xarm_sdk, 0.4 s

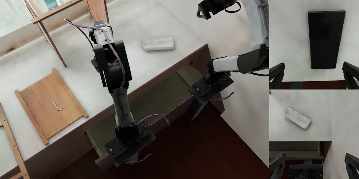R 188 -289 318, 46 -2 -89, 0 -100 2, 90. L 331 122 74, -4 0 -100, -3 -100 0, 89. Camera -205 355 1013, 35 -25 -90, -58 -81 0
right.set_servo_cartesian([188.1, -289.0, 318.2, 178.8, -27.2, 0.6])
right.set_gripper_position(850)
left.set_servo_cartesian([330.8, 122.1, 74.0, 180.0, 2.3, -1.5])
left.set_gripper_position(840)

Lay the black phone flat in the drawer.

right.set_servo_cartesian([188.2, -288.9, 318.3, 178.9, -27.2, 0.6])
left.set_servo_cartesian([333.0, 106.0, 78.0, 179.8, 1.7, -0.7])
left.set_gripper_position(850)
